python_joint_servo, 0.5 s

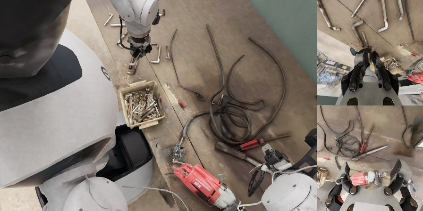R joints -46 -18 72 -114 -15 15 80, 460 -348 220, 55 14 -82, 26 -97 1, 120. L joints -56 -62 63 -129 -129 40 11, 275 201 98, -2 6 -100, 61 -79 -6, 6. Camera 145 -233 775, 14 30 -94, 91 -42 0
right.servo_j([-0.807, -0.318, 1.252, -1.990, -0.266, 0.254, 1.391])
right.gripper.move(0.120)
left.servo_j([-0.984, -1.082, 1.108, -2.253, -2.245, 0.705, 0.198])
left.gripper.move(0.006)

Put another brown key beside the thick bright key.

left.servo_j([-1.084, -0.969, 1.323, -2.218, -1.997, 0.712, 0.000])
left.gripper.move(0.000)
